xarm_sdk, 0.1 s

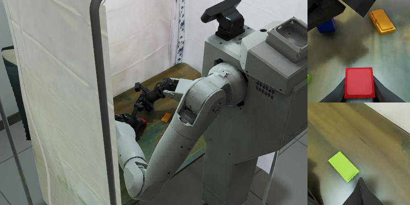R 566 68 65, 54 55 -64, 71 -70 0, 0. L 483 104 23, 8 -80 -60, -100 -10 0, 31. Camera -744 1103 1570, 56 -49 -66, -66 -75 0
right.set_servo_cartesian([566.0, 68.2, 65.4, 179.9, -50.3, 45.5])
right.set_gripper_position(0)
left.set_servo_cartesian([483.0, 104.3, 22.8, 179.9, -53.2, -84.3])
left.set_gripper_position(295)

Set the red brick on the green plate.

right.set_servo_cartesian([566.0, 68.3, 65.4, 179.9, -50.3, 45.5])
right.set_gripper_position(1)
left.set_servo_cartesian([484.8, 102.3, 23.8, 179.9, -53.7, -84.4])
left.set_gripper_position(183)
